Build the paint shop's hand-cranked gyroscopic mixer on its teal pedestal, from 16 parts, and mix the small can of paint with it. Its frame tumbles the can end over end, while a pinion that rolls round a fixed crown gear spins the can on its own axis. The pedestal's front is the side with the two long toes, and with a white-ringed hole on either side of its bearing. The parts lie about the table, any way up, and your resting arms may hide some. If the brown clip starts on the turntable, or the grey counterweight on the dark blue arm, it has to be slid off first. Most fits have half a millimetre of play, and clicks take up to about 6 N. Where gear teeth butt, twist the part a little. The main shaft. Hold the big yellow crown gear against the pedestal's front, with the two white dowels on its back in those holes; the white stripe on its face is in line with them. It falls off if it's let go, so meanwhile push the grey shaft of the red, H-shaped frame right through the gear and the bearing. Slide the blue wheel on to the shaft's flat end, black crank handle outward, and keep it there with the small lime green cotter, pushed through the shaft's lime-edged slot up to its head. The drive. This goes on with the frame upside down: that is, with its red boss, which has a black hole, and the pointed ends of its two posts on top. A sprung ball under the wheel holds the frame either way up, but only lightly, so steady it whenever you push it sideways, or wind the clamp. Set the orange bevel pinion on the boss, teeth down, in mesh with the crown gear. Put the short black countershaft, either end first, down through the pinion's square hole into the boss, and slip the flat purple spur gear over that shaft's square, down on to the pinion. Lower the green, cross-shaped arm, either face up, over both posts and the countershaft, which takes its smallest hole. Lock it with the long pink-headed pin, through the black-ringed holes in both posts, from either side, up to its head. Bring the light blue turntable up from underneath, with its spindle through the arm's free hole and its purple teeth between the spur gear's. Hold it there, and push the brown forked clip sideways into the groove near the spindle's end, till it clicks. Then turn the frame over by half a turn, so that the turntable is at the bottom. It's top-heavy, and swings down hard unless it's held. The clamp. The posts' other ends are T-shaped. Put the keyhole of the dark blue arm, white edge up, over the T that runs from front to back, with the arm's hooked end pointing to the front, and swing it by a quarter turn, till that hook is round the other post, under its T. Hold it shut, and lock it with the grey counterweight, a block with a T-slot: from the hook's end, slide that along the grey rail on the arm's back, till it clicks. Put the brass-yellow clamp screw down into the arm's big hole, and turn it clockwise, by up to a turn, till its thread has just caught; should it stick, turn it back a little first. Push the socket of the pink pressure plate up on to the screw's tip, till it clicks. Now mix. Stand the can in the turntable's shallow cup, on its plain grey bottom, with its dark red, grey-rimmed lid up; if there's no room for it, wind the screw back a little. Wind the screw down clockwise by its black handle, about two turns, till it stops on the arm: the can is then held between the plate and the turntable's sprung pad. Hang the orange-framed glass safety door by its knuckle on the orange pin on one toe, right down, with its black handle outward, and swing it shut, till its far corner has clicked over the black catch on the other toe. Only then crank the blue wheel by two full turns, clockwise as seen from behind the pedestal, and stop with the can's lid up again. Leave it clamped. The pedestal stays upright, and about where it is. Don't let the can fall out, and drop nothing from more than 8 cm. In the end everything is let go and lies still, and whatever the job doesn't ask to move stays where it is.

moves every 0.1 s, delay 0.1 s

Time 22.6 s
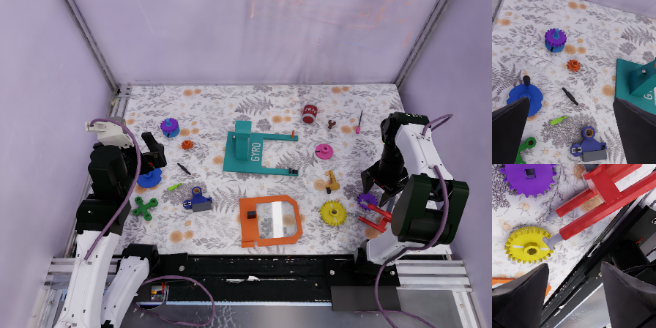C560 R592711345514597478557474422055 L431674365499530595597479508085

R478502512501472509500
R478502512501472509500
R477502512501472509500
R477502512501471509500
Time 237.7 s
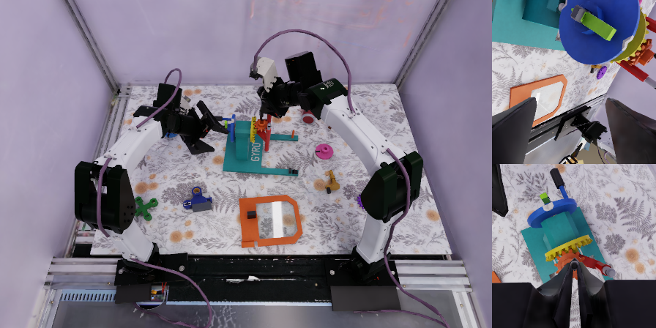C560 R508676401432559544548490587007 L478698388562570535562429534070

R501494497
R501494498
R500495500
R500497500
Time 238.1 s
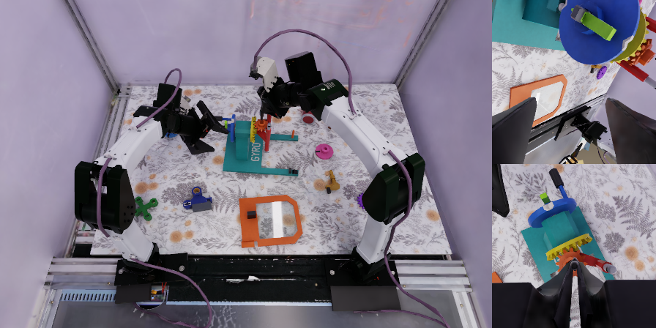C560 R508675400433558546549489586007 L478698388562570535562429534070

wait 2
R500500500
R500500499
R500501498500500501494
R501502497
R501502496
R500500498501501502494
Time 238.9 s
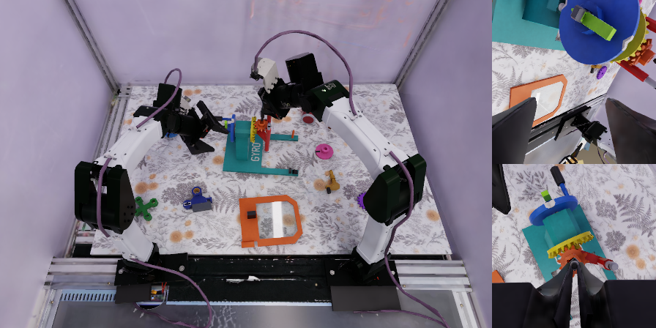C560 R509675399433559545549490586007 L478698388562570535562429534070

R498498499502501502494
R498497500502501502494
R497496502502501502494
R497497503502501502494
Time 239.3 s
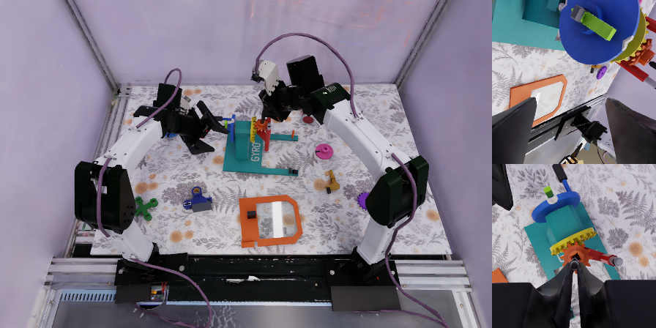C560 R509676398433559545550491586007 L478698388562570535562429534070

R498498503
R498498502
R498497502
R498497502
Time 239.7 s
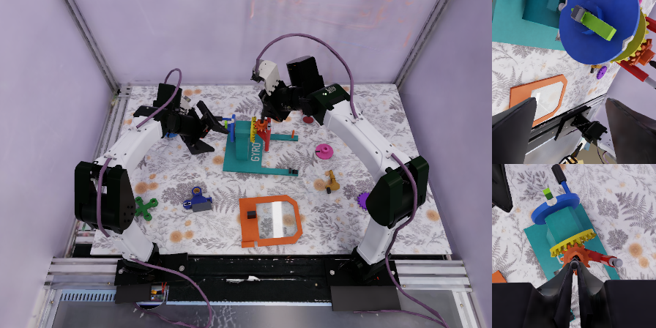C560 R509676398433558546551490586007 L478698388562570535562429534070

R499498501
hold
hold
hold
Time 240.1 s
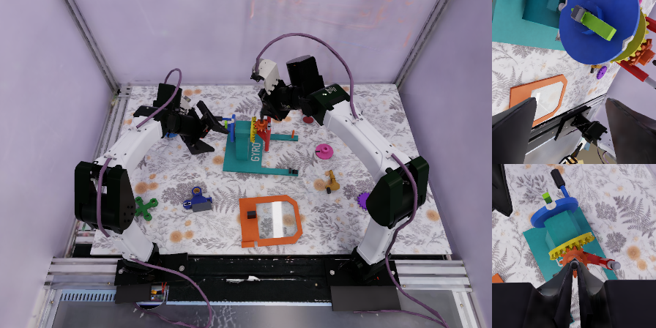C560 R509675399432557547551490585007 L478698387562570535562429534070

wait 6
R500501500
R500503500
R500504500
R500505500
R500504501
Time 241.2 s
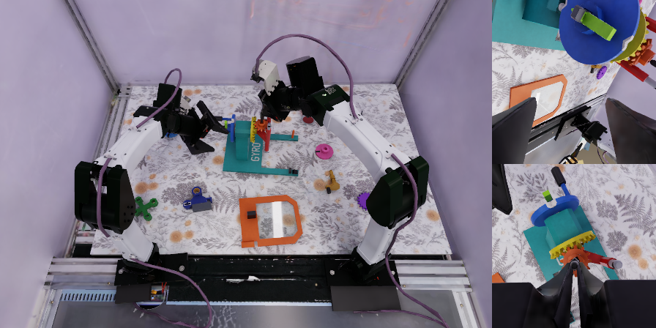C560 R509677398433558546551490586007 L478698387562570535562429534070

R500502502
R500502502
R500501503
R500501503
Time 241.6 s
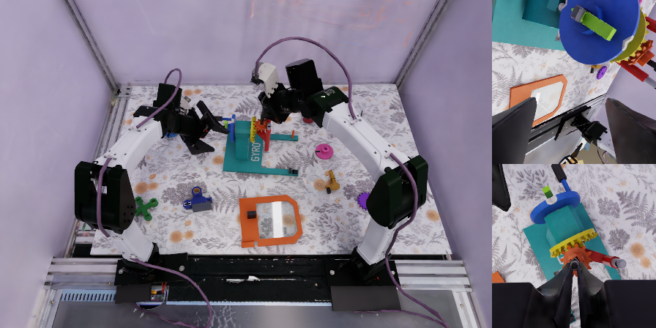C560 R509679398433558546551491586007 L478698387562570535562429534070

R500500503
R500501503
R500500504
R500499506
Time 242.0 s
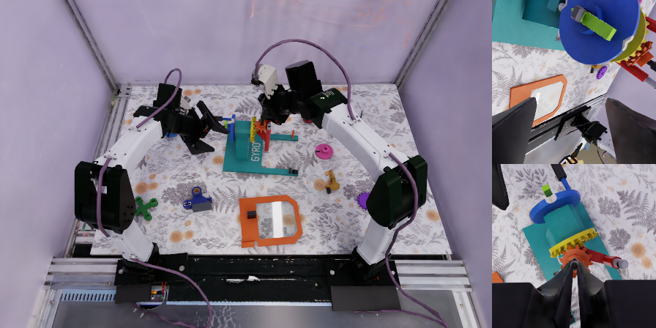C560 R509680398433558546551491586007 L478698387562570535562429534070

R499498507
R499499508
R499499509
R499500510
